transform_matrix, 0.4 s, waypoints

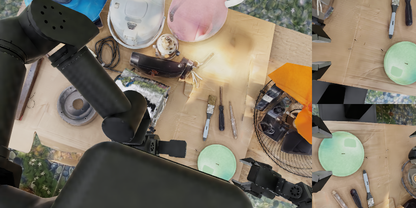R 182 -265 109, 5 52 -85, 100 -9 0, 61. L 160 20 94, 7 -26 -96, -96 -27 0, 36. Camera 158 17 942, 17 6 -98, 34 -94 0
right matrix: 0.074 0.996 0.047 0.182 0.849 -0.088 0.521 -0.265 0.523 0.001 -0.852 0.109; gripper: 0.061
left matrix: 0.260 -0.963 0.068 0.160 -0.928 -0.269 -0.260 0.020 0.268 0.004 -0.963 0.094; gripper: 0.036

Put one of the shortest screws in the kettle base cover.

right matrix: 0.075 0.996 0.045 0.182 0.849 -0.087 0.522 -0.265 0.524 -0.001 -0.852 0.109; gripper: 0.062
left matrix: 0.035 -0.999 0.017 0.206 -0.973 -0.038 -0.227 -0.044 0.228 -0.008 -0.974 0.052
